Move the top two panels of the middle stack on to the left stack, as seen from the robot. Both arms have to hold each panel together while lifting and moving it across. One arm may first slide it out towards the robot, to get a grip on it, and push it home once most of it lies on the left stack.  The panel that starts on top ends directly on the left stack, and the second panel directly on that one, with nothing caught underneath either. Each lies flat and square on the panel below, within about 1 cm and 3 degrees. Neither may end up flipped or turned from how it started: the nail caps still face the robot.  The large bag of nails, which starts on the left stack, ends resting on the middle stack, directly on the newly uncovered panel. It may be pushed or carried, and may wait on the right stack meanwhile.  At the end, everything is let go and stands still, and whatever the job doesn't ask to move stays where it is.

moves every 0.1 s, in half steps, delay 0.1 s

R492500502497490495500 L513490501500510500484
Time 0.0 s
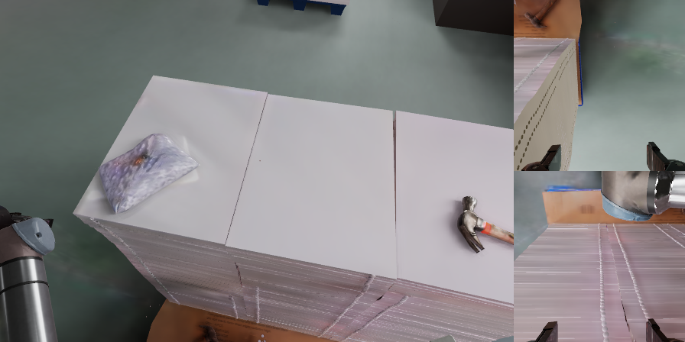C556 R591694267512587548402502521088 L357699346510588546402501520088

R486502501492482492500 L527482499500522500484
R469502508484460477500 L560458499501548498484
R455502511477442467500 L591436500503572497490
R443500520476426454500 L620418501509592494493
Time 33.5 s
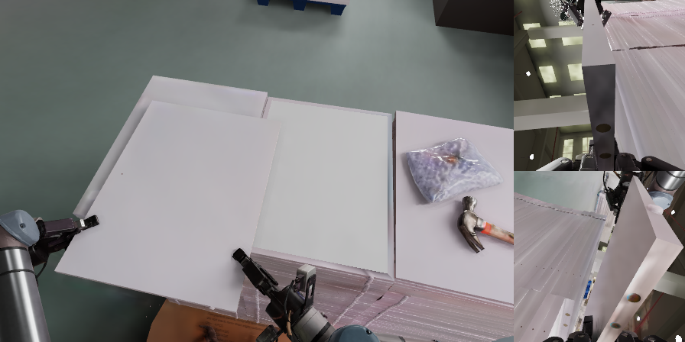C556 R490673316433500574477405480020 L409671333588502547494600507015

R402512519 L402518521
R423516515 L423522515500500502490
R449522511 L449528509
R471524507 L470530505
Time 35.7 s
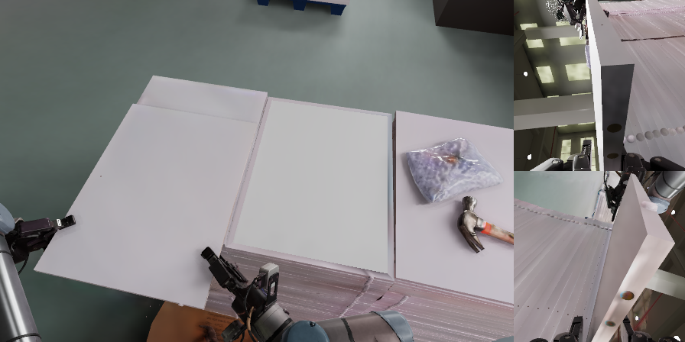C556 R474680319434500575477405479043 L394679336588503547493600507027

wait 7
R501500498 L498502499
R505500497 L493500498
R522498488 L472500497500494500500
R540496480 L453500495500488500500
R557492465502496501540 L425500480500480500500
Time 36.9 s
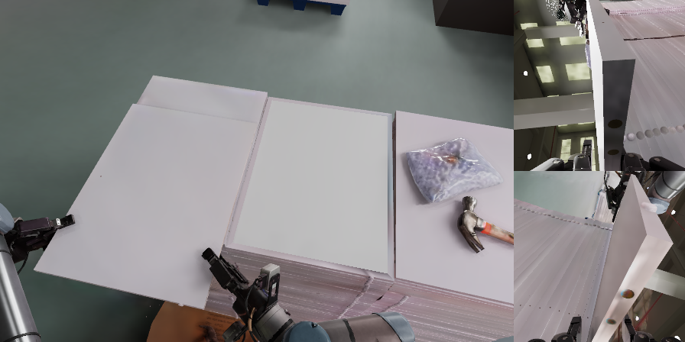C556 R475680318433500575477405479044 L393679336588503548493600506027

R569488454502490501540 L405500466500472500500
R561486441509474502540 L399500420503462503500
R549484432513458501540 L399498379505456505500
R537498418512436497531 L419498335508448506474
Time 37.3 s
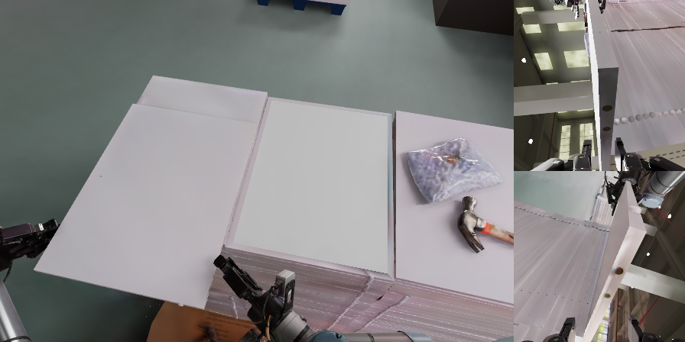C556 R483679313430498572479405477064 L383679332582503557492600506027

R532514407509420494516 L439498305509446510474
R540528395506406482500 L498498313511452512474
R552540386504396474500 L550498329511460512490
R569546390513394453500 L620500363511474512485
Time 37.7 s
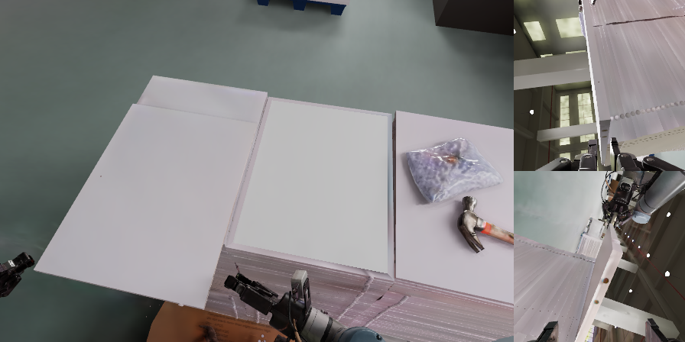C556 R486679303412497547486407467087 L375679311569503573488599507009

R588548397525396436500 L671502393511486510500
R593546421547406418500 L703504420510498508500
R597548443567418405500 L720506438512506505500
R590542471585430396500 L717508454509514504500
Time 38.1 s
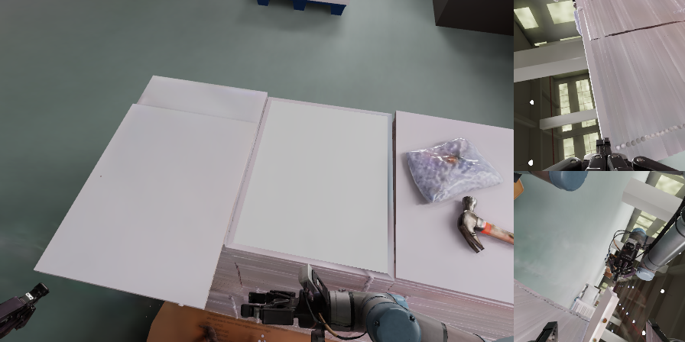C556 R494683290401516506483415451088 L393679297563503578483598510000

R584534491599440393500 L709508464508518500500
R575520510607450391500 L675508473506518499500
R572506523612456389500 L639508479506516499500
R572492540614462389500 L593506485504510499500
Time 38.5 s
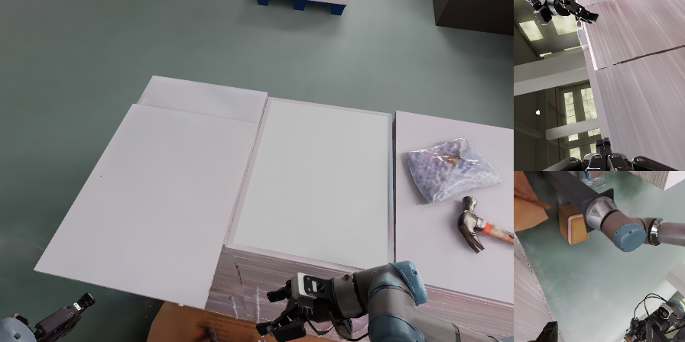C556 R503689287418557494471451418088 L418679293568500574483597515000

R573482552614468387500 L555506490502506500500
R578478573612480387500 L529504493
R585478590610490388500 L516502496
R591486615605506393500 L508502498
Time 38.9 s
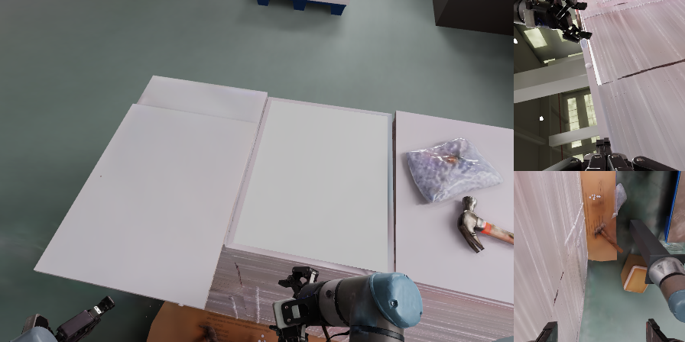C556 R512689292453586519476508403088 L426680291570499571484597516000

R597496632603518400500 L504500499
R593510633592532415500
R588520626583540430500
R568526596566538450500
